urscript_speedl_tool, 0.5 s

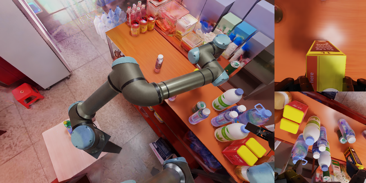R 479 566 86, 25 87 42, -88 2 48, 88. L 438 836 530, 8 99 6, -60 0 80, 50. Camera 1793, 0 91 41, 100 0 0

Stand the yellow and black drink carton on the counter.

speedl(in_tool([0.000, 0.000, 0.000, 0.00, 0.00, 0.00]), a=5) # right
rq_move(0) # right
speedl(in_tool([-0.001, 0.001, 0.004, 0.00, -0.01, 0.00]), a=5) # left
rq_move(206) # left
